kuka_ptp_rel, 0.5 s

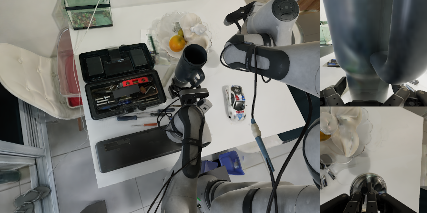R joints -7 6 -19 -132 -13 159 -25, 555 -575 218, 30 -26 -92, 13 -94 31, 8. L joints 74 -99 -108 -79 6 164 -107, 525 -360 47, 95 -15 -26, -15 -99 -1, 89. Camera 201 -16 872, 24 -23 -94, -30 -94 15

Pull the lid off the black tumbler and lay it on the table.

R: PTP_REL {A1 0.91, A2 9.00, A3 -1.15, A4 -0.39, A5 -1.19, A6 8.63, A7 4.39}
R: GRIP(0.3)
L: PTP_REL {A1 0.00, A2 0.00, A3 0.00, A4 0.05, A5 0.00, A6 0.00, A7 0.00}
